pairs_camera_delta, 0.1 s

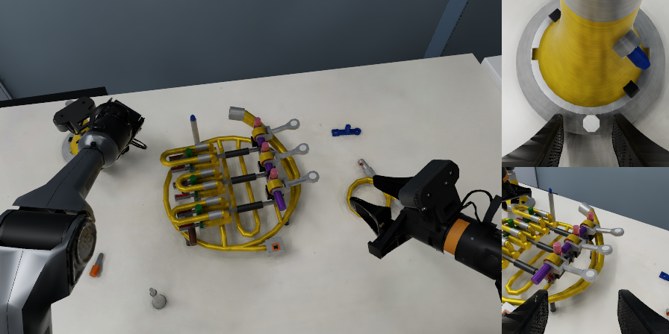R 180 41 618, -61 -33 72, 74 -56 37, 49. L -312 -24 869, -35 18 92, 71 -59 39, 36. Camera 736, 0 -55 -83

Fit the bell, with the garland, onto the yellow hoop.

R: position x=+0 y=+0 z=+0 grip=+1 | L: position x=+4 y=-3 z=-8 rotation rx=+0.9 ry=+0.4 rz=+0.3 grip=+1
